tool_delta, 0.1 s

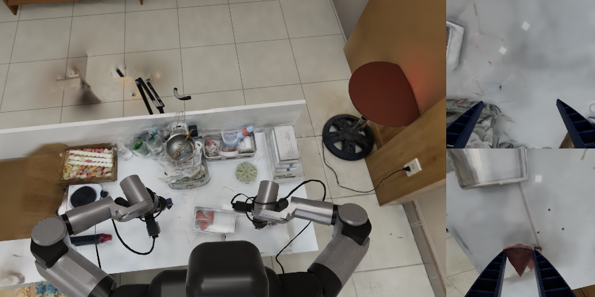R 155 1250 218, 0 100 0, 22 0 97, 35. L -273 1210 235, 0 100 0, -95 0 -33, 102. Camera 1347, 0 92 39, 100 0 0

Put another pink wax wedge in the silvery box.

R544482497500500452489 L500500500500500500501
